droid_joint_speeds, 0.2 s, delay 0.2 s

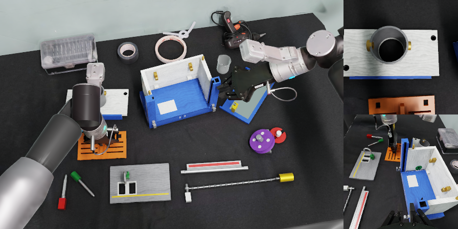R joints 71 30 -76 -37 44 -9 78, 553 -130 173, 1 84 -54, 100 -1 1, 11. L joints -65 26 78 -61 -126 57 57, 520 191 18, 16 -2 -99, -9 -100 0, 8. Camera 88 58 1110, 41 -6 -91, -14 -99 0

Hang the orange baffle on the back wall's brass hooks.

[0.00, 0.00, 0.00, 0.01, 0.00, -0.01, 0.00, 0.85, 0.00, 0.00, -0.01, -0.01, 0.01, 0.00, -0.02, 1.00]
